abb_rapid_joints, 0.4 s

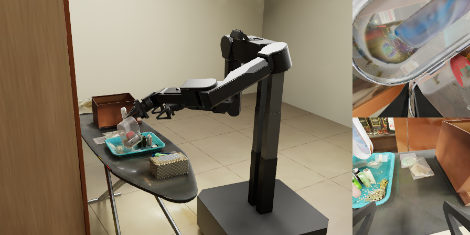R joints 3 5 -2 -104 -6 -1 32, 449 -239 107, 93 -2 -36, -3 -100 -2, 99. L joints 69 -6 -87 59 -6 -19 -55, 664 -5 192, 89 6 -45, -45 28 -85, 6. Camera 1033 1686 823, -32 -88 -34, -94 34 0
T_ROB_R: MoveAbsJ [3.3,4.6,-2.2,-104.1,-5.6,-0.9,31.8], vmax, fine, tool0;
T_ROB_R: g_MoveTo 99.1;
T_ROB_L: MoveAbsJ [69.3,-5.8,-87.0,58.9,-5.6,-19.4,-55.2], vmax, fine, tool0;
T_ROB_L: g_MoveTo 6.2;

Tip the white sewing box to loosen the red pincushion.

T_ROB_L: MoveAbsJ [71.3,-14.5,-77.9,65.5,8.8,-30.8,-55.0], vmax, fine, tool0;
T_ROB_L: g_MoveTo 0.0;
